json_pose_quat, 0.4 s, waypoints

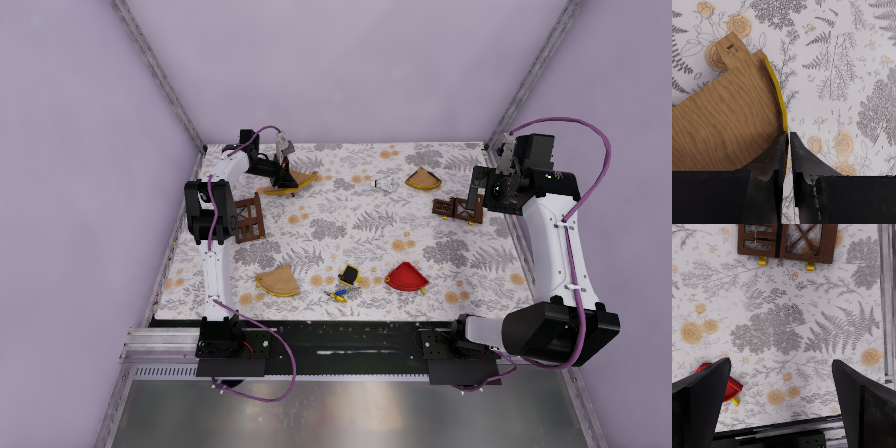R 303 -361 233, 56 -11 -82, -19 -98 0, 83. L 510 169 69, 17 -85 -50, -89 -35 28, 4. Camera -121 10 858, 51 2 -86, 1 -100 -2
{"right": {"position": [0.303, -0.361, 0.233], "rotation": [0.029, 0.950, -0.091, 0.299], "gripper": 0.083}, "left": {"position": [0.510, 0.169, 0.069], "rotation": [0.375, 0.754, -0.428, 0.328], "gripper": 0.004}}

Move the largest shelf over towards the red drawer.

{"right": {"position": [0.303, -0.361, 0.232], "rotation": [0.034, 0.951, -0.087, 0.296]}, "left": {"position": [0.490, 0.128, 0.099], "rotation": [0.372, 0.749, -0.432, 0.337], "gripper": 0.000}}
